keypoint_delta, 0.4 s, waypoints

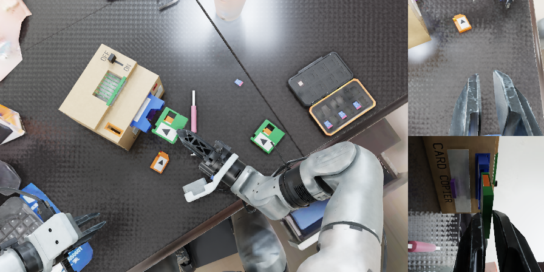R -49 644 137, -80 -1 60, 1 -100 -1, 8. L -191 626 -19, 64 63 44, 57 0 -82, 11. Camera 720, -1 98 20, 100 1 0

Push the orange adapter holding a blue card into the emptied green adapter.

R495501503501491501501507501 L498502497497502504501503496
